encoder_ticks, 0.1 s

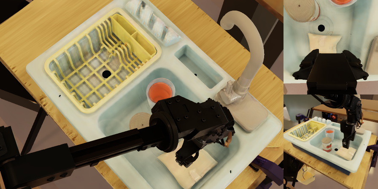R joints -20 7 12 1 67 -109, 309 -114 78, 2 -1 -100, 100 -4 2, 51. Camera 123 -168 733, 26 27 -93, 72 -70 0
1818,2133,2189,2059,2806,805,51

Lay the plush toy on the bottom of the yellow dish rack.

1815,2138,2193,2062,2800,802,52
